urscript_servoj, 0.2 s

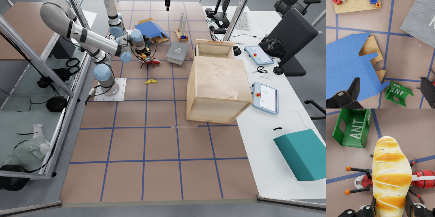R joints 100 -105 142 -137 -68 -65, 294 -82 123, 8 40 -91, 98 -20 -1, 43. L joints -86 -92 -87 -94 87 -2, 500 265 347, -3 -4 -100, 11 -99 3, 89. Camera 421 -1124 993, 3 49 -87, 100 -3 2
servoj([1.7523, -1.8364, 2.4860, -2.3894, -1.1905, -1.1380]) # right
rq_move(131) # right
servoj([-1.4958, -1.5989, -1.5163, -1.6371, 1.5210, -0.0313]) # left
rq_move(0) # left

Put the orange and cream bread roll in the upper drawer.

servoj([1.7530, -1.8381, 2.4807, -2.3851, -1.1906, -1.1370]) # right
rq_move(245) # right
